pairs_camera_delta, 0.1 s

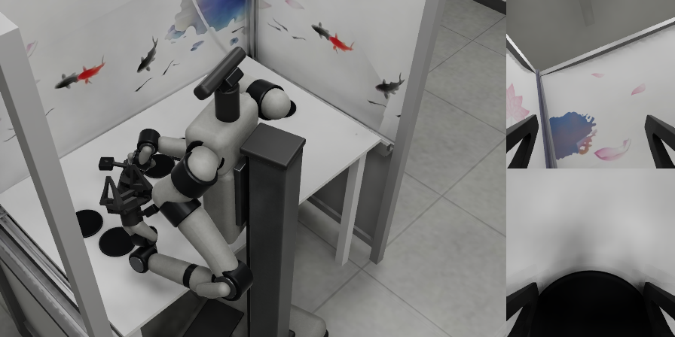R -414 69 2094, -43 62 66, 4 -71 70, 89. L -337 15 1669, -16 -94 -29, 53 -33 79, 90. Base. Camera 1573, 0 -69 -72

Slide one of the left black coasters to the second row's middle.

R: position x=+14 y=-1 z=+0 rotation rx=+0.3 ry=+0.1 rz=-0.2 grip=-1 | L: position x=+0 y=+0 z=+0 rotation rx=+0.0 ry=-0.1 rz=-0.1 grip=-1 | base forward=+0 left=+0 turn_left=+0.0
